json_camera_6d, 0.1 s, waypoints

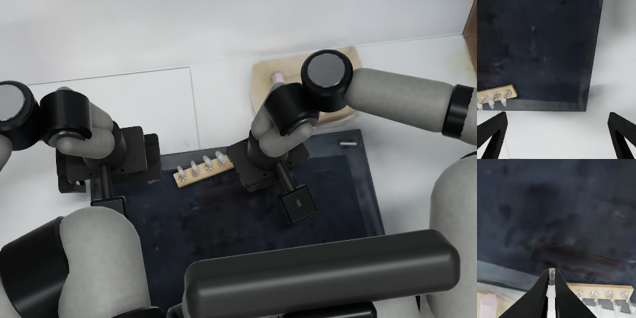R 40 29 1095, -2 43 90, -89 40 -20, 5. L -172 30 1020, 1 43 90, -99 14 -6, 89. Camera 1060, 0 -44 -90
{"right": {"position": [0.040, 0.029, 1.095], "rotation": [0.446, 0.811, -0.378, -0.895, 0.397, -0.204], "gripper": 0.005}, "left": {"position": [-0.172, 0.030, 1.020], "rotation": [0.149, 0.893, -0.426, -0.989, 0.139, -0.055], "gripper": 0.089}}

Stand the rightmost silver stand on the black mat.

{"right": {"position": [0.068, 0.061, 1.084], "rotation": [0.444, 0.803, -0.396, -0.896, 0.396, -0.202], "gripper": 0.000}, "left": {"position": [-0.171, 0.031, 1.020], "rotation": [0.148, 0.892, -0.428, -0.989, 0.138, -0.055], "gripper": 0.089}}
